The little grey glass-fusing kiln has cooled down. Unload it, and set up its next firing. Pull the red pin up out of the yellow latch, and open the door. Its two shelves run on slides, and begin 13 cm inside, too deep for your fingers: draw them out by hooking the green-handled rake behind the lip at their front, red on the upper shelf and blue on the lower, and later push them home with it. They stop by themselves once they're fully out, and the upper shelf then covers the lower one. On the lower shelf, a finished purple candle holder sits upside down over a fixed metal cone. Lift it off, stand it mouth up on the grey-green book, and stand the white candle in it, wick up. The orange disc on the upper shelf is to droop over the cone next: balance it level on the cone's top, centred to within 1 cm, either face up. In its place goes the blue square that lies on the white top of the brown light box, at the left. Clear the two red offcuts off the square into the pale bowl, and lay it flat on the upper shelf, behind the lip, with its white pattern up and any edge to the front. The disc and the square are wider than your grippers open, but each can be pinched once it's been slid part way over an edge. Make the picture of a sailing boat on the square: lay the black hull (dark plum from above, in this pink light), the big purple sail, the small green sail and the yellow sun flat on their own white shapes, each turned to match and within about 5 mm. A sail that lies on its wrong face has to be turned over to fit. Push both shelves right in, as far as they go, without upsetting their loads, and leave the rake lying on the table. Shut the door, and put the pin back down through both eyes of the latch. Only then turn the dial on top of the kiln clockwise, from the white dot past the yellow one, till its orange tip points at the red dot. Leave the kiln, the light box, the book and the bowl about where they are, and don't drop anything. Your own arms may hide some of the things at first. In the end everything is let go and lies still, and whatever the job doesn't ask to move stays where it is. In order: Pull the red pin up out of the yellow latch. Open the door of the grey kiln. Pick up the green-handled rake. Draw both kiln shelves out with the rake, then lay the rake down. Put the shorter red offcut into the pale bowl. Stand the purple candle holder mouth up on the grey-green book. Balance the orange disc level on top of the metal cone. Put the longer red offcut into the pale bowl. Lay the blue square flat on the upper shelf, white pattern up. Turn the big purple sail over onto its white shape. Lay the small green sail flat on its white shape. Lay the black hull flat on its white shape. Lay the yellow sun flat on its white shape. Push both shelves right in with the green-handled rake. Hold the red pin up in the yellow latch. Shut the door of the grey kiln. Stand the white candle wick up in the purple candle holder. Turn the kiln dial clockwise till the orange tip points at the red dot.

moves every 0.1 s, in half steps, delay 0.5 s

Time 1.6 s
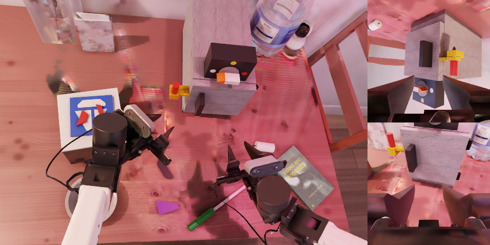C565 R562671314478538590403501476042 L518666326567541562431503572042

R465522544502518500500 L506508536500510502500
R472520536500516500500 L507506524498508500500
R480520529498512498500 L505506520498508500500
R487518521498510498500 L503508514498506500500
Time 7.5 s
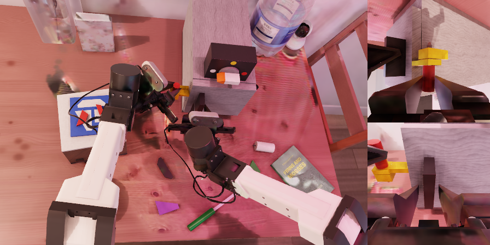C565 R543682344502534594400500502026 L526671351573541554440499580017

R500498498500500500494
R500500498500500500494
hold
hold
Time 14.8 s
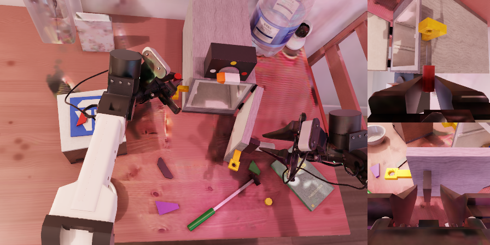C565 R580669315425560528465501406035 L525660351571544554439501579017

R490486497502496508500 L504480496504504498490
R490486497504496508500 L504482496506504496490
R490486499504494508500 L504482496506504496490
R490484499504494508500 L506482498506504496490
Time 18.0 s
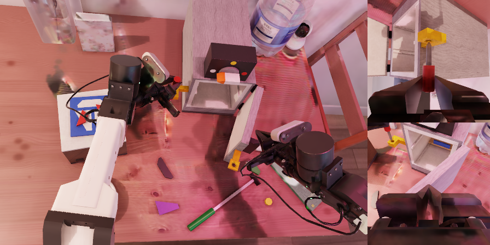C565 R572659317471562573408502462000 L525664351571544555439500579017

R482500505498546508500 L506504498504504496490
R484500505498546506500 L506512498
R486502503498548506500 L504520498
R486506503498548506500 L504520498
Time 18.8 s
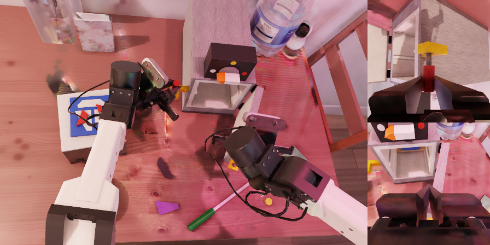C565 R565657319516563576402502518000 L525669351572543555439500579017

R551536485500496506500 L504500496500502498520
R549510491503490510500 L502498496500502498515
R550504499504484508500 L502490498
R556506499500476504500 L504490498
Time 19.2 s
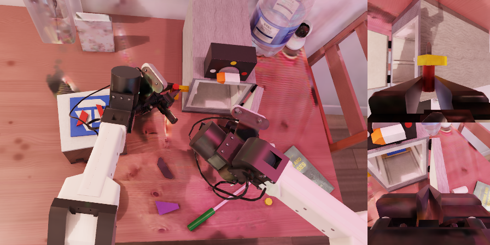C565 R563661320535563569410503543000 L525673352572541555439499579017

R562502502498472504500 L504490498
R561500514500470504500 L504490498
R559500521500468504500 L502488498
R559498525502468504500 L502488498
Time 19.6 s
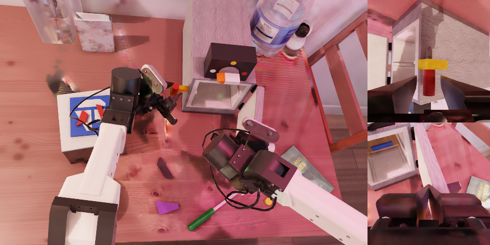C565 R572667316535563570410503543000 L525674351572542555439500579036

R554496535502468504500 L494482492
R552494543502468504500 L487474485
R549492547504470504500 L481466479
R545490555504476502500 L477454475504500500500
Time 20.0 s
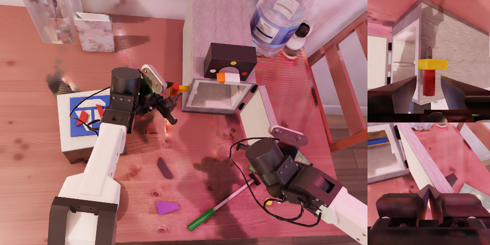C565 R586668316524564573404503528000 L525674351572542555439500579036

R541490562504482502500 L476448471502498500500
R536490564506488504500 L474448470500496502500
R528488570506492504500 L470444472498488504500
R526486576506494504500 L466440470496482506500
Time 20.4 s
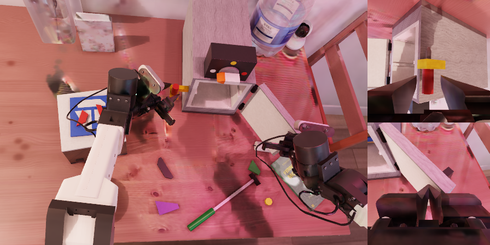C565 R598669320512566574401503514000 L524674350571543555438501579036

R515486561508494504500 L475448477496486504500
R505482544508494506500 L479458479496490504500
R500476540508496506500 L481462481496490504500
R497454516506496506500 L487464487500492500500
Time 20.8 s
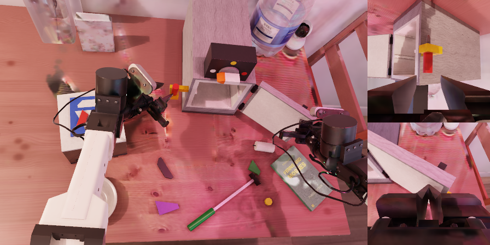C565 R609669331505567574400503504000 L517666346568544558435501576036

R494442492506496504500 L496472494
R491442481506496504500 L502484496
R489456483504496504500 L504486496
R491472489502496504500 L504486496
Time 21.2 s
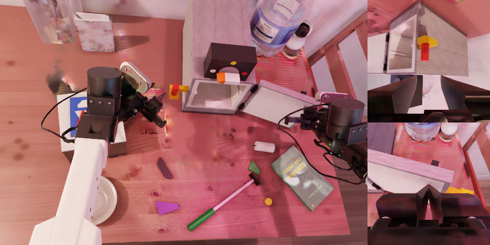C565 R613669340505567574400503503000 L512659341560550562428501569036

R492474494504496504500 L504484498
R492474496504496504500 L504484498
R490472495506496506500 L504484498
R490474495506496506500 L504482498
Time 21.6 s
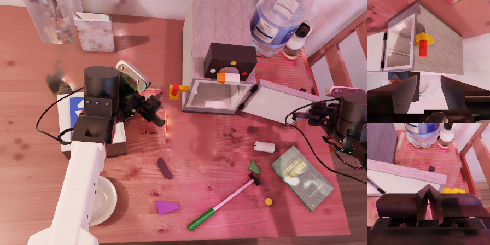C565 R614661338505565575400503503000 L510657341558551564425502567036

R488476497504496506500 L504484498
R488476497504496504500 L504484498
R490476497504496506500 L504484498
R490480499504498506500 L504484498
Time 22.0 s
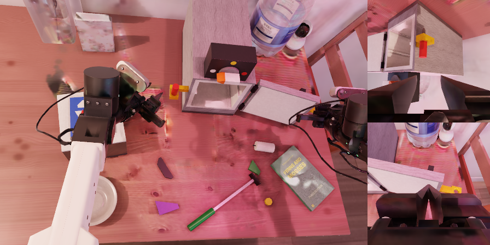C565 R614657336505566575400504503000 L510657341558551564425502567036

R490484503506498506500 L504484498
R490488505506498506500 L502486498
R492488508506498506500 L502490498
R492488508506498506500 L504494498
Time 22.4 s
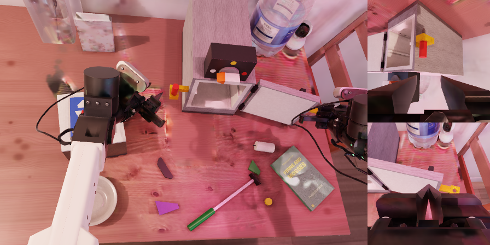C565 R614655334504566575400504503000 L510657341558551564425502567036

R490488507506496506500 L504496498
R490488507506496506500 L504496498
R490490507506496506500 L502496498
R490490507506496506500 L502496498
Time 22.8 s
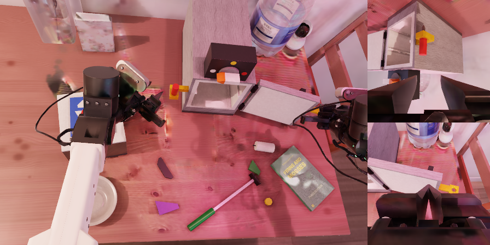C565 R614654334505566575400504503000 L510656340558550564425501567036

R490488507506496506500 L502496498
R490488507506496506500 L502496500
R490488507506496506500
R490488507506496506500
R490488507506496506500
R490488507506496506500 L517514481498504504496
R494490508504498504500 L532530464494506508500
R496494504 L543542452491506512500
R498498502 L541544450491504514500
L539544450491504514500
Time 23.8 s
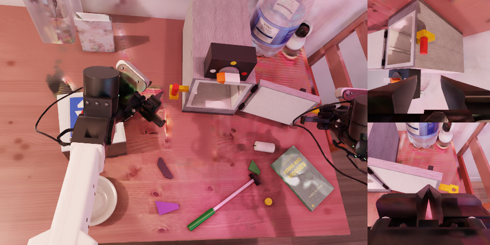C565 R614654334504566575400504503000 L511655340559549564426501567036

L539544452491504514500
L539546452491504514500
L539546450491504514500
L537544450491504514500
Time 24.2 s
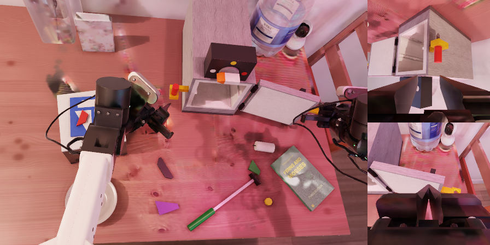C565 R613652334502565576400502502000 L517660334559554560428501570033

L539542452491502514500
L537544452491502514500
L537546450491502514500
L537544452491502512500
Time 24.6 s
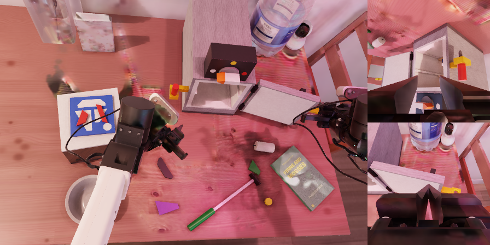C565 R613652334502565576400502502000 L525668324557562554431500573033

L539540454493504512500
L539540454493504512500
L539542452491502512500
L537544452491502514500
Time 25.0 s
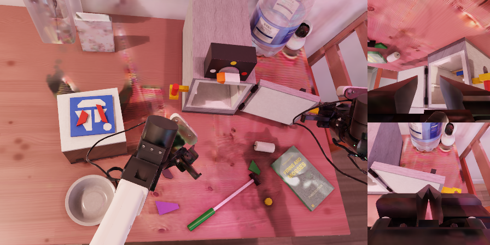C565 R613652334502565576400501502000 L533675315555568549434500575033

L537546452491502514500
L537546452491502514500
L537546452491502514500
L535544454491502512500
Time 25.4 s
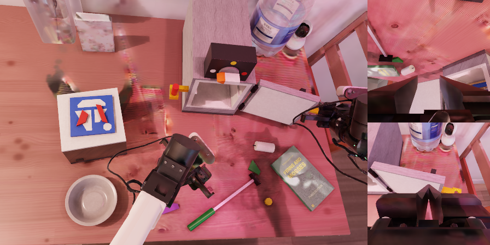C565 R613652334502565576400501502000 L542684304551575542437499578033

L528540458491502512500
L522534465493500510500
L518526473495500510500
L511520483498500508500
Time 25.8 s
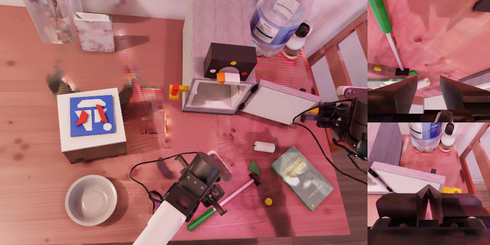C565 R613652334502565576400501502000 L550692295547581536440500580033

L509516486498500506500
L507514488
L507512488500500506500
L507512490
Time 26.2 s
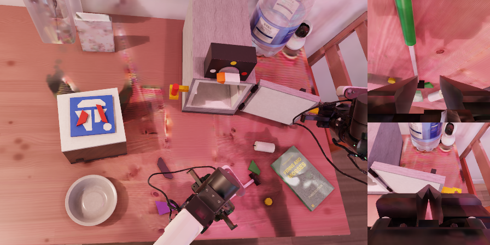C565 R613652334502565576400501502000 L557698287543585530442501582033

L505512490498500506500
L504510492
L505510490
L502508494
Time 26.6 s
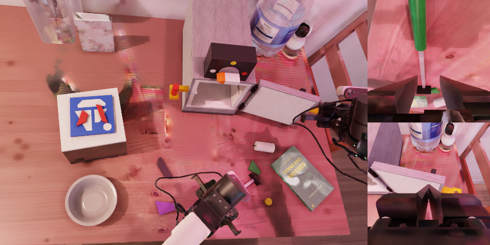C565 R613652334502565576400501502000 L559701284542587528443501582033

L498506498
L496504502
L496504502
L496504502
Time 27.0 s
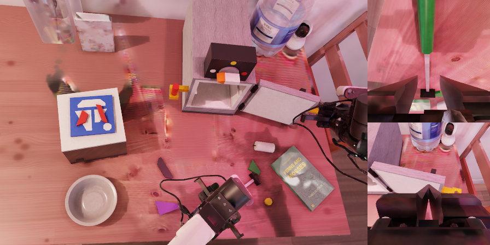C565 R613652334502565576400501502000 L561703282540588527443501582033

L496504502
L496504502
L496504502
hold
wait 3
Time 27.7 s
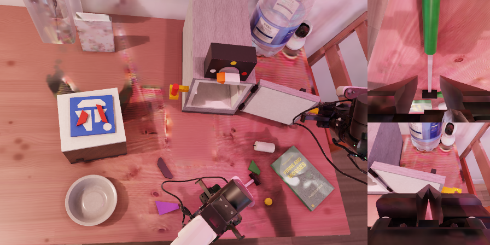C565 R613652334502565576400501502000 L561703282540588527443501582033

L498522498
L498544498
L500548500
L506536504
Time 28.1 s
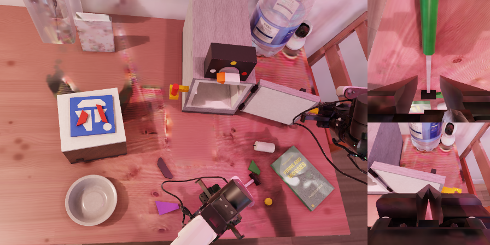C565 R613652334502565576400501502000 L561703282539588527443500582033

L508516506
L504504504
L502498502500500500468
L500500500500500500468
L500500500500500500482
